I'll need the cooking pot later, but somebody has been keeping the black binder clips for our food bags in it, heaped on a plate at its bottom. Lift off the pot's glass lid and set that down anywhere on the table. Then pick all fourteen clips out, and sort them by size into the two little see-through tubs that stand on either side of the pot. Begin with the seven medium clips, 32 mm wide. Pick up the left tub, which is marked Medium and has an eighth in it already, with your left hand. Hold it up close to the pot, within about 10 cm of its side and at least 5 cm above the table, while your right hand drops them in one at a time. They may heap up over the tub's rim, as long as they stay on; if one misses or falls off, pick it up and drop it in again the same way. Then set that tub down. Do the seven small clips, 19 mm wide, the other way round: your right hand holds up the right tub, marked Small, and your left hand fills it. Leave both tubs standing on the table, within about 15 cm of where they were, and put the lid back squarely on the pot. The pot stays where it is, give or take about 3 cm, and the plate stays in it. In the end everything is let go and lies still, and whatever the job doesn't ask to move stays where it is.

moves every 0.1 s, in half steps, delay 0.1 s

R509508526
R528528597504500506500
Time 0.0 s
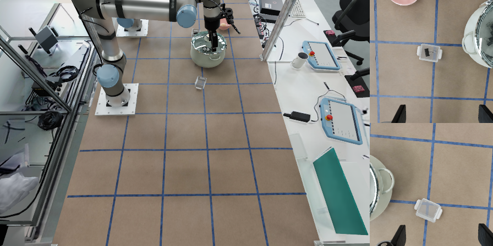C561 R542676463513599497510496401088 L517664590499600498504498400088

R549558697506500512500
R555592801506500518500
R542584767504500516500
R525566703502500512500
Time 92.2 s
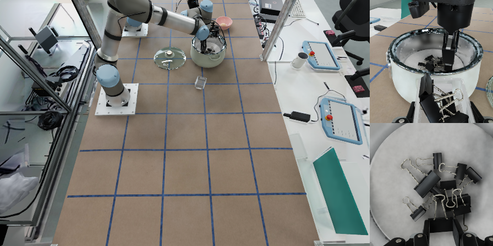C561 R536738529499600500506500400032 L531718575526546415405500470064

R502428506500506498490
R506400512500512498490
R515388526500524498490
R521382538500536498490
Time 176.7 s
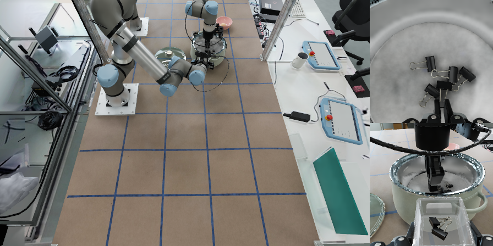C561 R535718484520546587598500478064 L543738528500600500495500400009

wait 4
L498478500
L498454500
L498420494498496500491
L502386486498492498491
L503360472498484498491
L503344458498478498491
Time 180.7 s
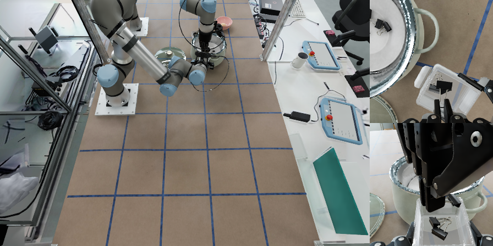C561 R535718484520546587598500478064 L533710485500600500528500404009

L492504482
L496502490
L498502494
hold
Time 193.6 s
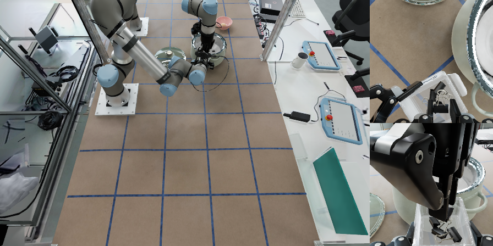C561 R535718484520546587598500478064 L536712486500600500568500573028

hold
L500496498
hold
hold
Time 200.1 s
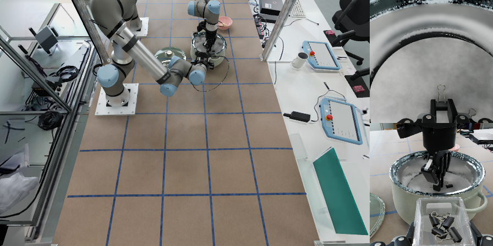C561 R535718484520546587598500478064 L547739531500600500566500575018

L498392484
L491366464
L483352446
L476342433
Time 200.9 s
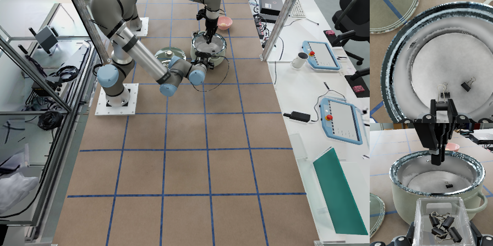C561 R535718484520546587598500478064 L544713521499600500566501575018

L496466488
L498482496
L500494500
L502502504
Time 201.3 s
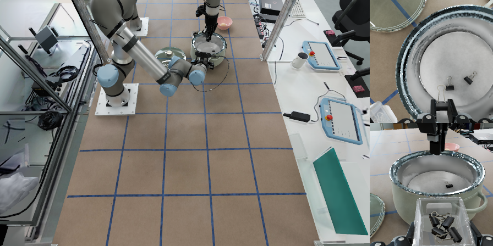C561 R535718484520546587598500478064 L543706518499600500566501575018

L502508504
L502510504
L502510504
L502510504
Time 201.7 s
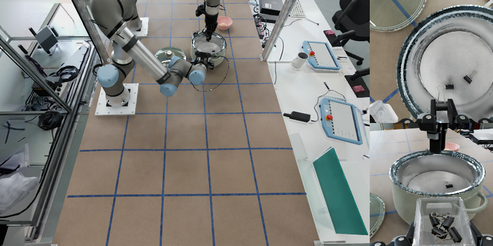C561 R535718484520546587598500478064 L543706518500600500566500575018

L500506504
L500504502
hold
hold
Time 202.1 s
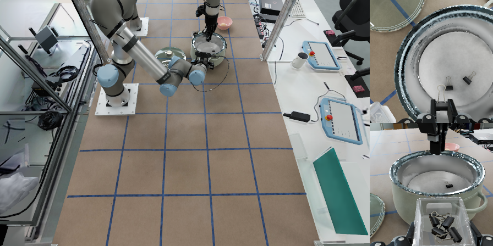C561 R535718484520546587598500478064 L543707519500600500566500575018

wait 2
L497504456
L485516358
L463530265
L465528285
L455532291
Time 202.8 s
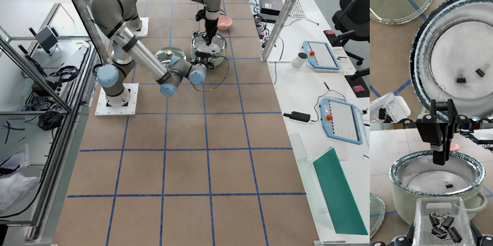C561 R535718484520546587598500478064 L542709506499600500566501575018

L465522357
L474514409
L485508448
L491504474
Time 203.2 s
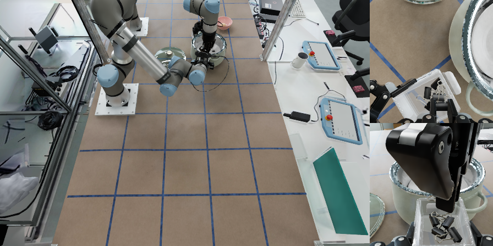C561 R535718484520546587598500478064 L538712487499600500566501575018

L496502486
L498500494
hold
hold
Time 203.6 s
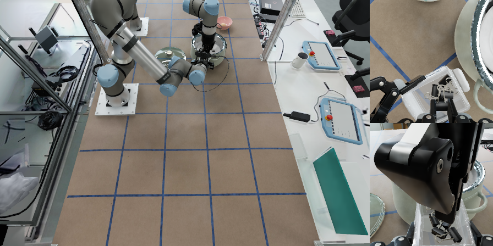C561 R535718484520546587598500478064 L537712484499600500566500575018

hold
hold
L502498502500500500514
L502496500500500500510
L502496500500500500510
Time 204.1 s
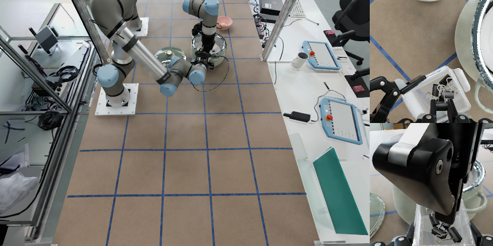C561 R535718484520546587598500478064 L537712484499600500566500575018

L500498500500500500510
L500498502
L500500502
hold
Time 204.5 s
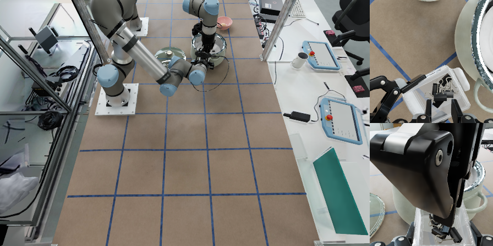C561 R535718484520546587598500478064 L537712484500600500566500575028

hold
L513500522500498498500
L544502571494494494500
L579502636490490488500
L601502696486488482500
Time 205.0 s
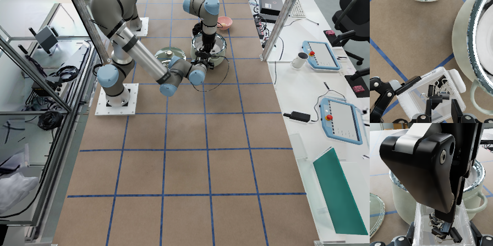C561 R535718484520546587598500478064 L539712487500600500565500576028

L601504724483486478500
L583504702486488480500
L553502647490492486500
L530500591494496490500
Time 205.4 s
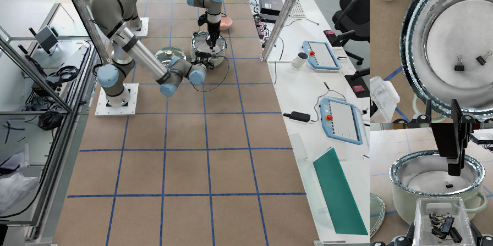C561 R535718484520546587598500478064 L551713511508600494561500579028

L515498550496498494500
L507498524
L502498510
L502498504
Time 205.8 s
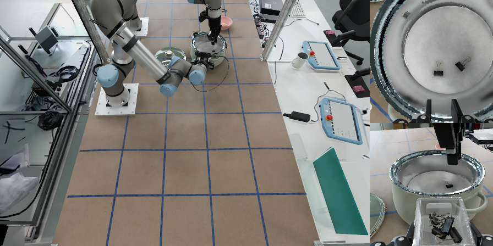C561 R535718484520546587598500478064 L553713519511599492560500580028

L500496500
hold
hold
hold
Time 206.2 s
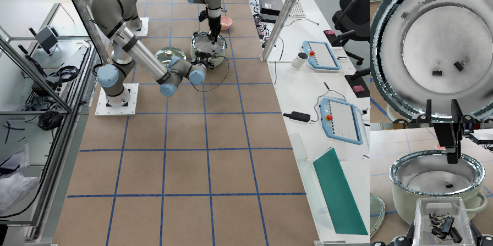C561 R535718484520546587598500478064 L553713520511599491560500580028

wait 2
L500512500500500504500
L500522500500502508500
L500534502500502512500
L498544504502502514500
L500546506502502514500
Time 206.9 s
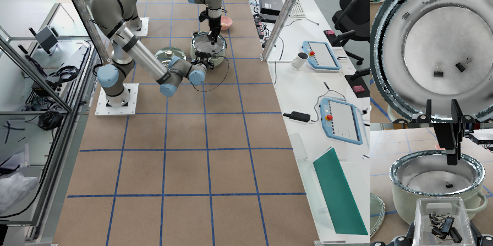C561 R535718484520546587598500478064 L553714519509599491560502580028

L498548508502502514500
L500548508500502516500
L500550508500504516500
L500550506500504516500
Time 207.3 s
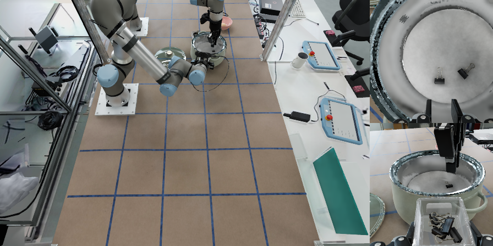C561 R535718484520546587598500478064 L553719520503600492561505579028

L498550506500504514500
L498550506500502512500
L498550504500502510500
L498550504500502508500
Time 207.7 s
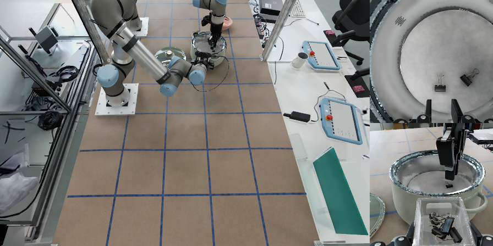C561 R535718484520546587598500478064 L553725521497600492562508578028

L498550502500502508500
L498550502
L498550500
L500548500
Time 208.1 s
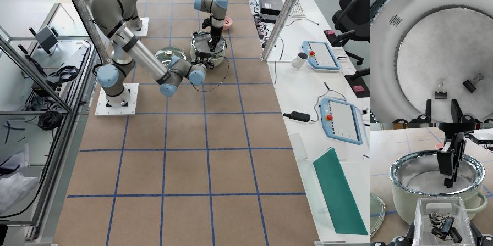C561 R535718484520546587598500478064 L552730521494600492562510578028

L498544500
L498542500
L498538500
L498534500
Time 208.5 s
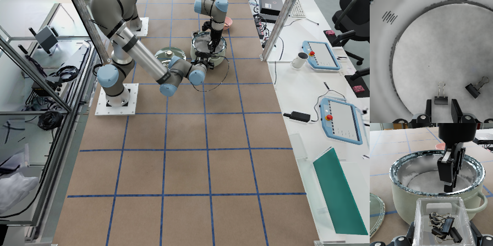C561 R535718484520546587598500478064 L552734520494599492562510578028

L498532500
L498528500
L498522500
L498518500
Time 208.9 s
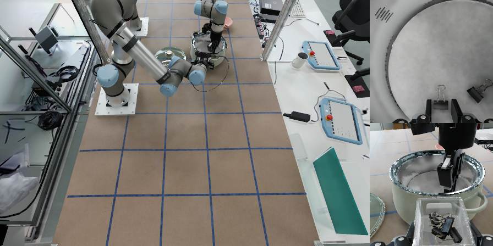C561 R535718484520546587598500478064 L552737520494599492562510578028

L498514500
L498510500500500500472
L498508500500500500472
L498508500500500500472
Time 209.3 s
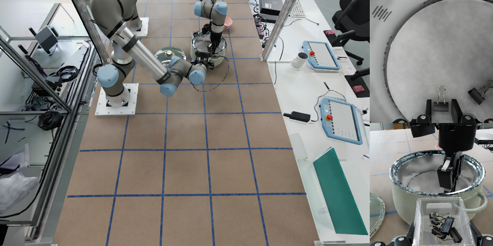C561 R535718484520546587598500478064 L552738520494599492562510578028

L498506500
L498506500500500502482
L496506502500500502482
L496506502500500502482
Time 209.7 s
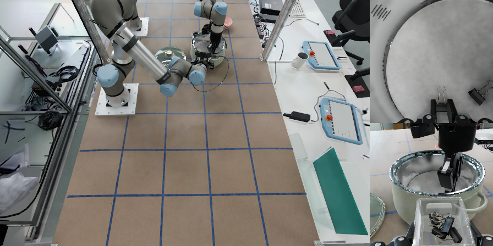C561 R535718484520546587598500478064 L552739520494599492562510578018

L496506502
L498506502
L498506502
L498506502
L498484504
L500462506
L496430506502504500490
L494400506502508496490
L480372500506520492490
L466356495510530488490
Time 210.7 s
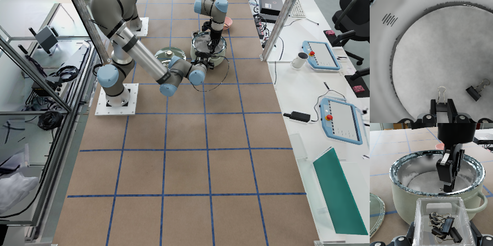C561 R535718484520546587598500478064 L551733521493599492563510577018

L452346489512540488490
L442340485514546486490
L454376489512536490490
L466412493508526492490
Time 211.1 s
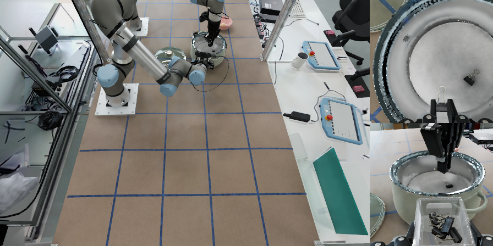C561 R535718484520546587598500478064 L546716520497600497574504567018

L482448496504516494490
L490470498502508496490
L496484500
L498490500
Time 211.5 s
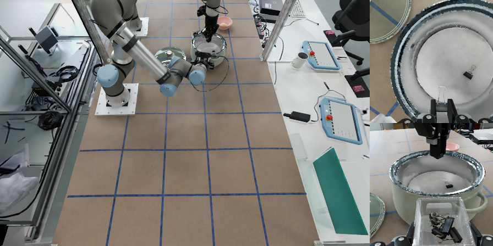C561 R535718484520546587598500478064 L543708519500600500579500561018

L500494502
hold
hold
hold
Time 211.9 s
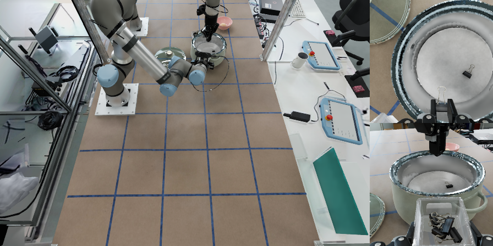C561 R535718484520546587598500478064 L543707519500600500580500560018

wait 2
L497506458500506500490
L479518362500520500490
L453534267500532500490
L453534285500530502490
L445536291500530502490
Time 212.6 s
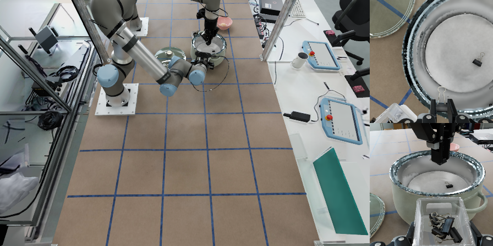C561 R535718484520546587598500478064 L541708506500600500583500555018

L457526357500520502490
L470518407500514500490
L481512446500508500490
L489508472
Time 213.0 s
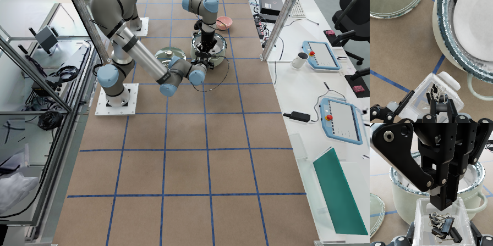C561 R535718484520546587598500478064 L536711487500600500588500547018

L496506486
L498506492
L500504496
hold
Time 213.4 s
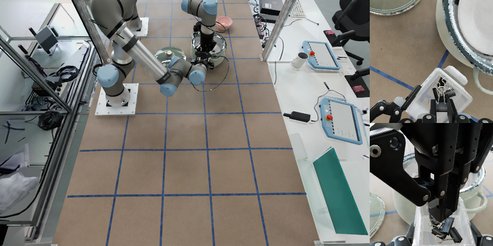C561 R535718484520546587598500478064 L535712484500600500589500545018

hold
hold
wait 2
L500498502500500500515
L500498502500500500515
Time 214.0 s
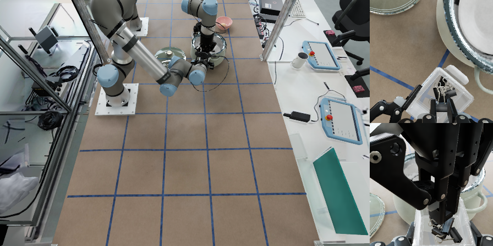C561 R535718484520546587598500478064 L535712484500600500589500545018

L500498502500500500515
L500498502500500500515
L500498502500500500507
hold
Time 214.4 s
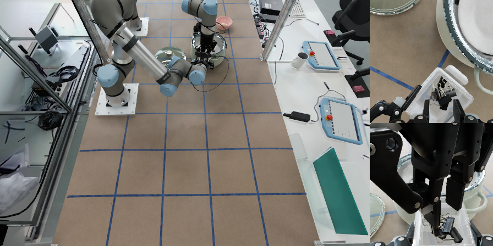C561 R535718484520546587598500478064 L535712484500600500589500545033

hold
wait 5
L512500518
L541502563500508498500
L579504628500518496500
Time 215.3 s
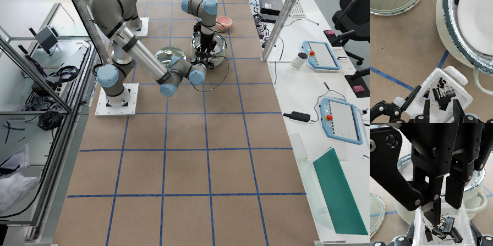C561 R535718484520546587598500478064 L536712485500600500589500545032

L609506694500528494500
L622508737502534494500
L595506696502528494500
L582506690502526494500
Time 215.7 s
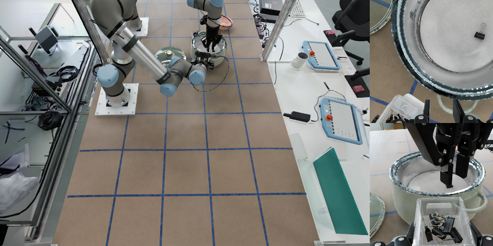C561 R535718484520546587598500478064 L547712504502600500593498536032

L560506653502520496500
L541504609500514498500
L526502569500510498500
L513502538
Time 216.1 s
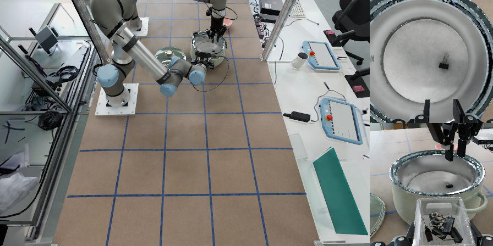C561 R535718484520546587598500478064 L555713524504600501596496528032

L506500518
L502500508
L502500502
hold
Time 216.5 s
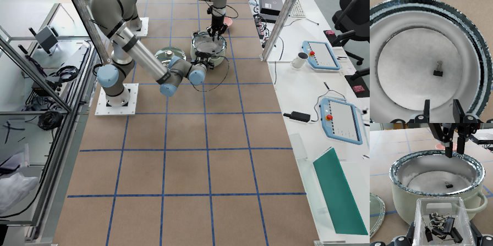C561 R535718484520546587598500478064 L556713527504600500596496526032

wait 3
L500512502500502500500
L498522504502506498500
L498534506502510496500
L496542510502512496500
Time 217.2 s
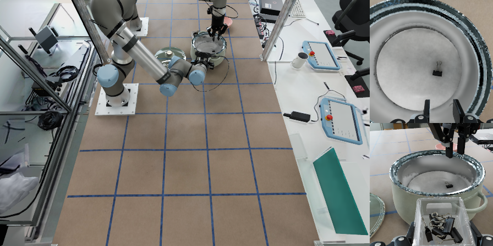C561 R535718484520546587598500478064 L556714527505600500597496525032

L496544512502512496500
L496544512502514496500
L496544512502514494500
L496544512502514494500
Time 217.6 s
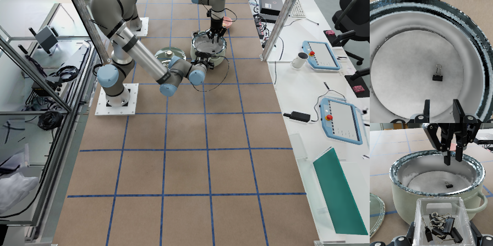C561 R535718484520546587598500478064 L556719528506600500598494520032

L496544512502512494500
L496544512502512496500
L498546512502510496500
L498546510502510496500
